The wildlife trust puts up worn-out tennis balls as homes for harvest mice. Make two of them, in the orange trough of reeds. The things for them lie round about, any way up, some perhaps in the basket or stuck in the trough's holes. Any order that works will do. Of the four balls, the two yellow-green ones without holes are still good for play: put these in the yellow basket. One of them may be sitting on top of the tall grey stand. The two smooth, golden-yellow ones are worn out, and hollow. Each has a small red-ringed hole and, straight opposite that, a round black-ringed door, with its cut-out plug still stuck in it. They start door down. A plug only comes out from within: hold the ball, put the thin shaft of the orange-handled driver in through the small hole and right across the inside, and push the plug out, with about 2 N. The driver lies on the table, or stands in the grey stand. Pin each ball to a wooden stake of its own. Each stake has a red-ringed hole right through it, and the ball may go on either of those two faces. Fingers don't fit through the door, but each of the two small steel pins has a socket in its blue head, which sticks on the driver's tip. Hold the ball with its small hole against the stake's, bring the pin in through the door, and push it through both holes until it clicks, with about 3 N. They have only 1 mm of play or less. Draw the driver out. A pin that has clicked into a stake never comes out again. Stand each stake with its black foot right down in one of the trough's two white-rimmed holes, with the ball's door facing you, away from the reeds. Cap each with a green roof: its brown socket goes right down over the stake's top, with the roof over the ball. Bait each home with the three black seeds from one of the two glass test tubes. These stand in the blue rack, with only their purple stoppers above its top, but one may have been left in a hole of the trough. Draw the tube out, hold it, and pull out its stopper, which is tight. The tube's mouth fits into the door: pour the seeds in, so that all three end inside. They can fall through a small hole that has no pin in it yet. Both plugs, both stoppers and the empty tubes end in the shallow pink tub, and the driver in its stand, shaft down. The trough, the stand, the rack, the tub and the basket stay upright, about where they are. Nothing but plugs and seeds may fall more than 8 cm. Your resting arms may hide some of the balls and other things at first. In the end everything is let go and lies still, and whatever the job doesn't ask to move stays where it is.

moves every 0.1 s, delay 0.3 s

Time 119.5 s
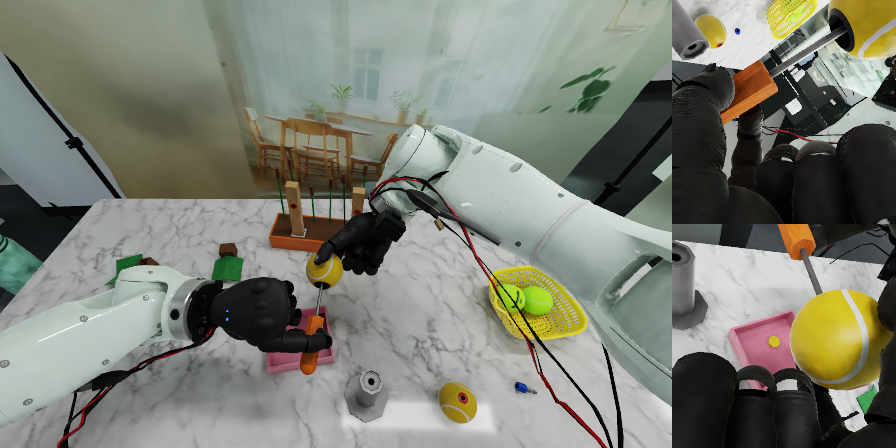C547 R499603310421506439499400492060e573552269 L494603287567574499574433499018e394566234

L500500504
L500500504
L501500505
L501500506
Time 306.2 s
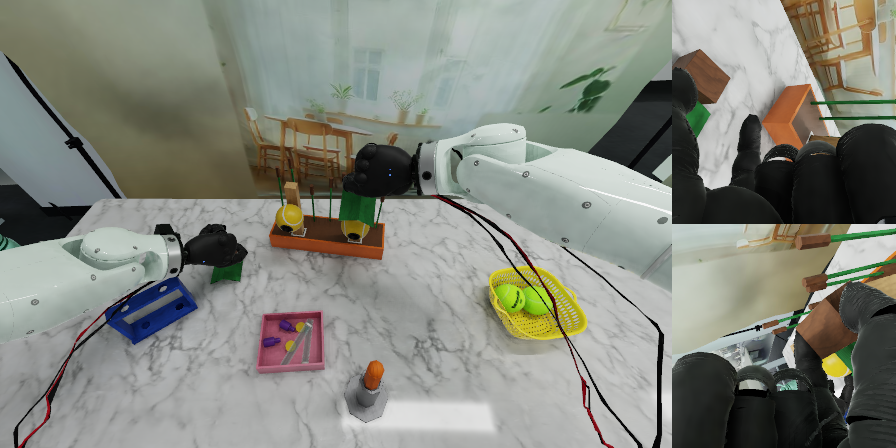C547 R516591362487581557597522492033e593547262 L434634354474563573596509527050e397552251

R500504502
R500504503
R499503504
R498501505
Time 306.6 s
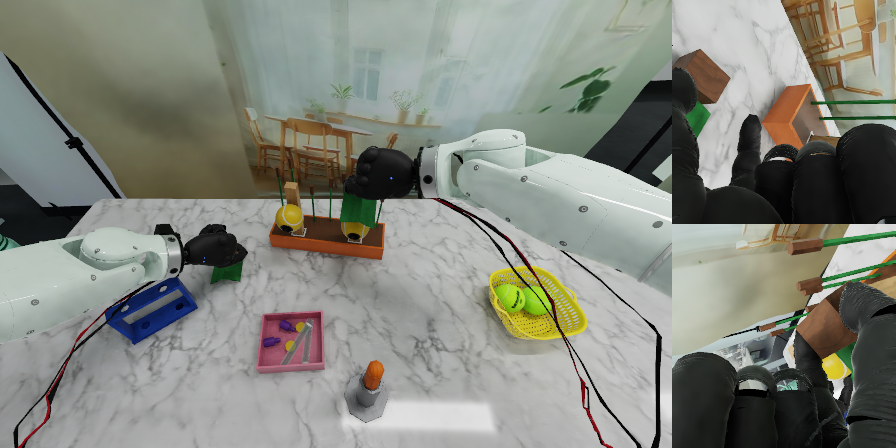C547 R517592362486581557597522492033e592547262 L434634354474563573596509527050e397552251

R496498505
R496496505
R497496504
R499499504498501498490
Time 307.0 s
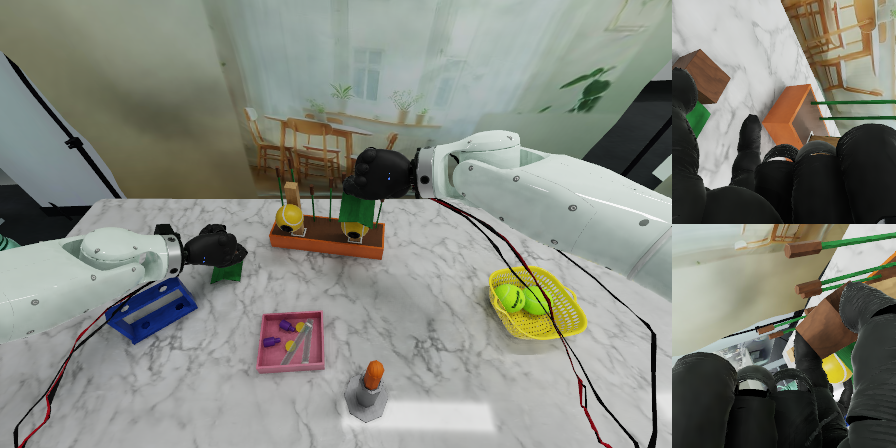C547 R516593363486581557597522492033e590548263 L434634354474563573596509527050e397552251

R499500504495501496490
R499500504493501496490
R499500504493501496490
R500500504493502496490
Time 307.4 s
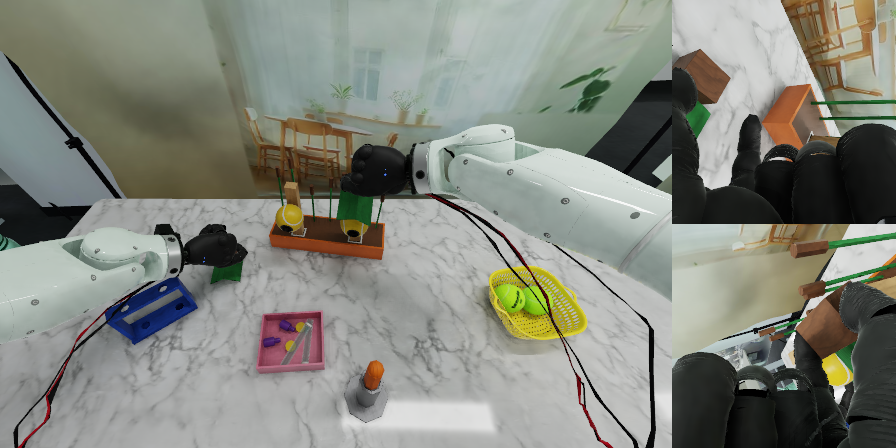C547 R515593365488583555598520491033e588547264 L434634354474563573596509527050e397552251

R499500504493502496490
R500501505493501496490
R500501505492501495490
R501501505492502495490
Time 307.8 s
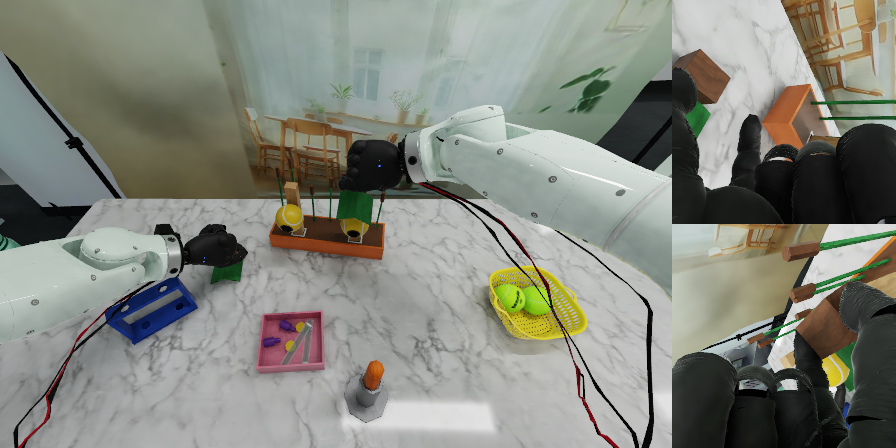C547 R515594365495589545598513487033e584544268 L434634354474563573596509527050e397552251

R499500505493502496490
R500502501494501496490
R500504498494500497490
R501503498495500498490
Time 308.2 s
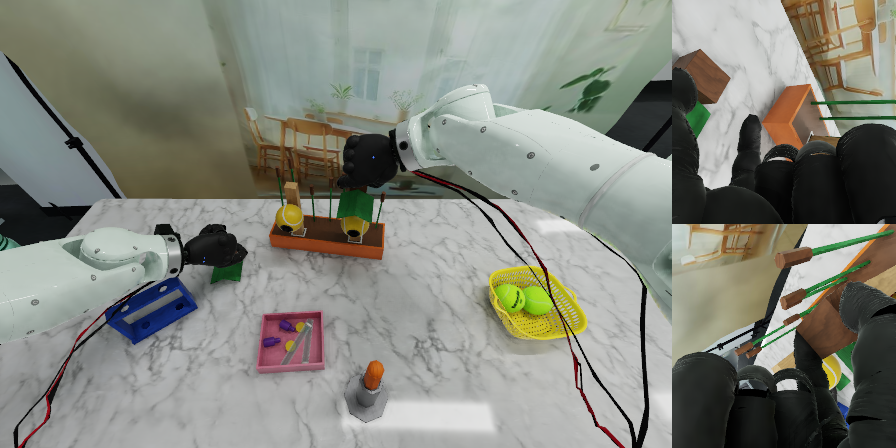C547 R515595367502594534599504484033e577541271 L434634354474563573596509527050e397552251

R501504500
R501505501
R501505500
R501504500
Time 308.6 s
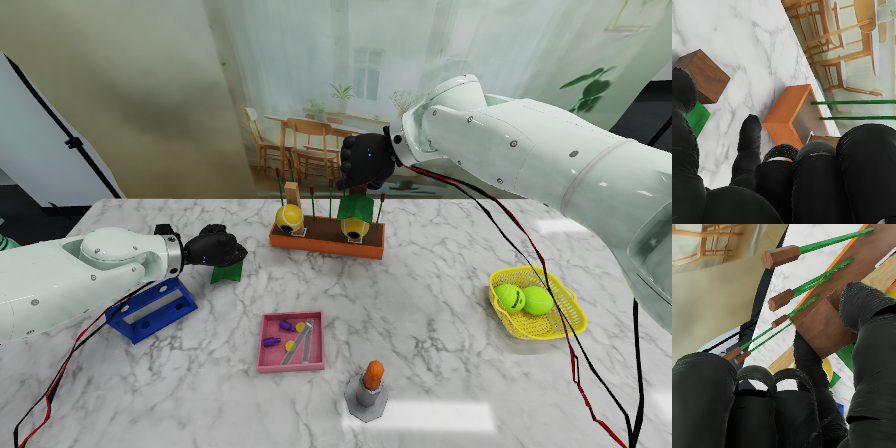C547 R515597366505596527599499484033e573540273 L434634354474563573596509527050e397552251

R500504500
R500503500
R500502500
hold
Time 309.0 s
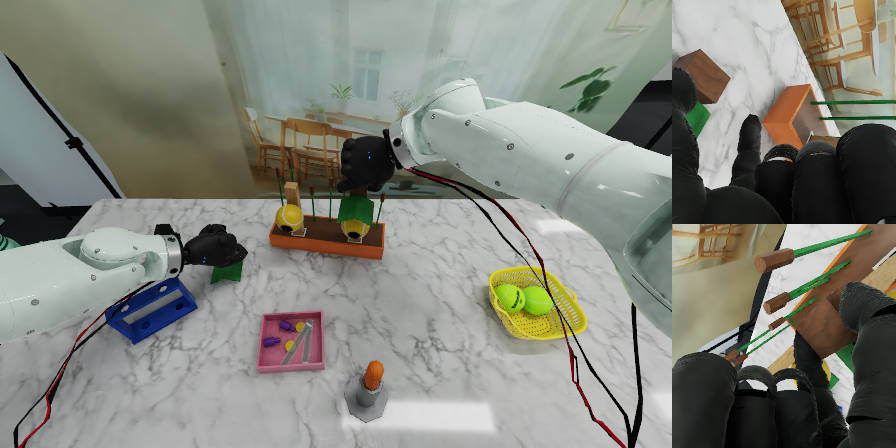C547 R515599366506596526599499484033e572540273 L434634354474563573596509527050e397552251

R501502500
R501502500
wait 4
R501501500500500500528
R501501500500500500528
R500501500500500500520
R499497501
R499497501
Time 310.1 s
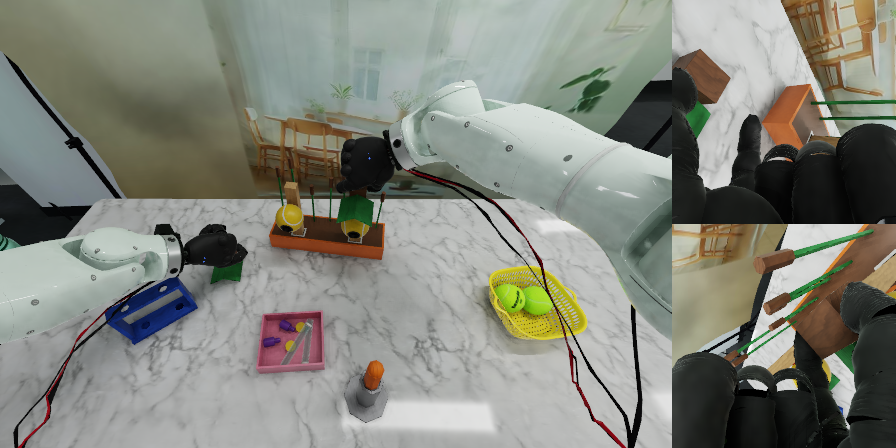C547 R515599366506596527599499484043e572540273 L434634354474563573596509527050e397552251

R499497501
R499497501
hold
hold
hold
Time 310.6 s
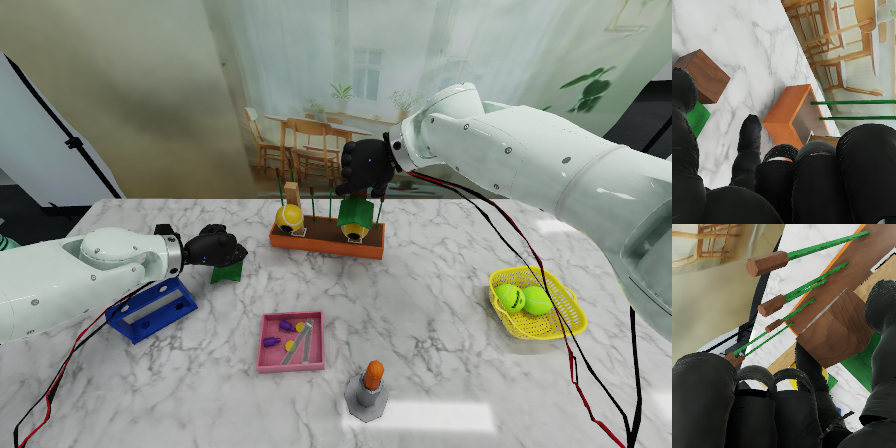C547 R515600366506596527599499484054e572540273 L434634354474563573596509527050e397552251

hold
R500489498 L497510505
R500481497 L496518509
R500483498 L496516507
R499486498 L497513506
R500487498 L497511506
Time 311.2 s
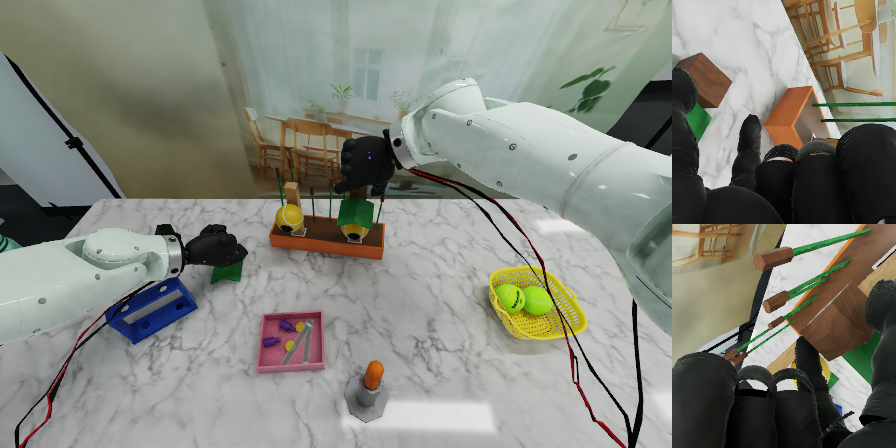C547 R515597365506596527599499484054e573540273 L433636356474563573596509527050e399553252

R500486499 L498510505
R501490499 L498508504
R501493499e504489501 L499506503
R501496499e503490501 L499505503
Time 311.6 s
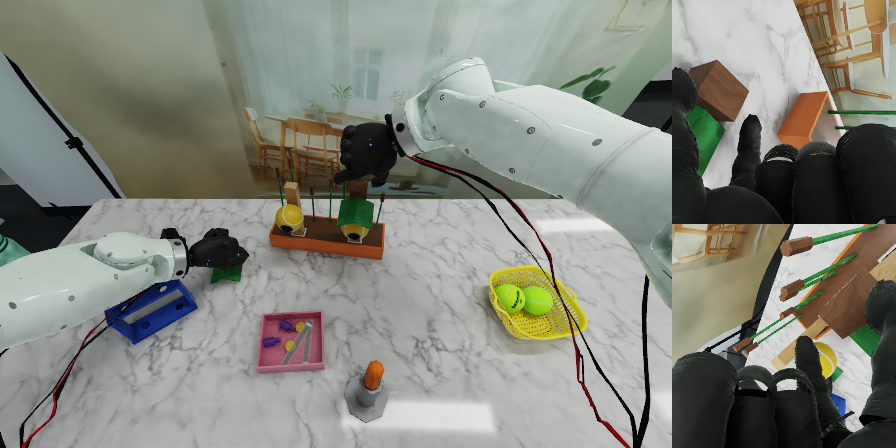C547 R514591365505596527599499484054e576537273 L432642358474563573596509527050e405557255

R504500500 L499505503
R502502500 L499506503
L499507504
L499504503500500500460
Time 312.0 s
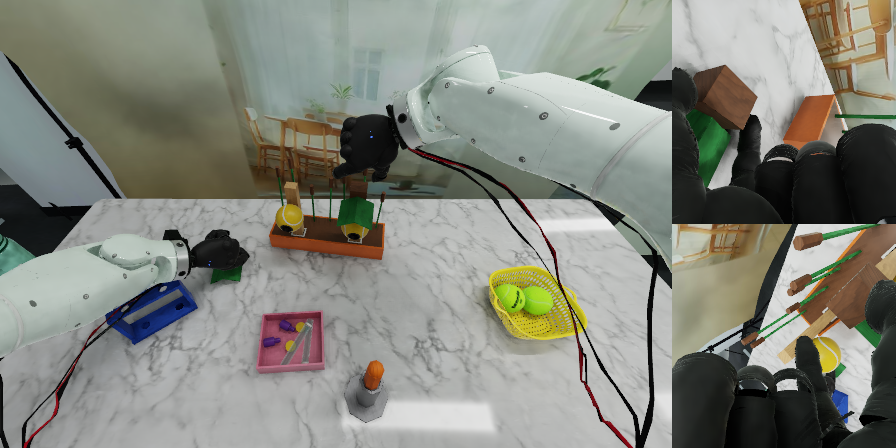C547 R514588364505596527599500484054e577535273 L432644360474563573596509527050e409559257

L499501501500499500460
L499499500501499500470
L500500499500500499470
L500500499500501499470
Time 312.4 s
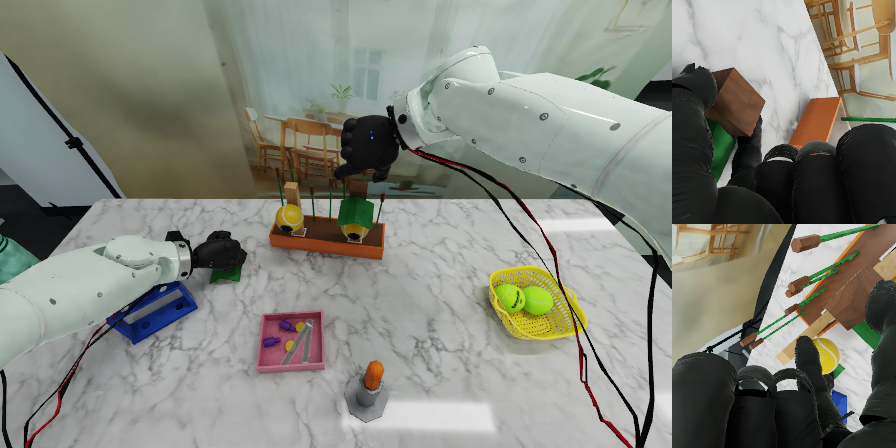C547 R515588364505596527599499484054e577535273 L431646361474563573596509527034e413561258

hold
hold
hold
hold
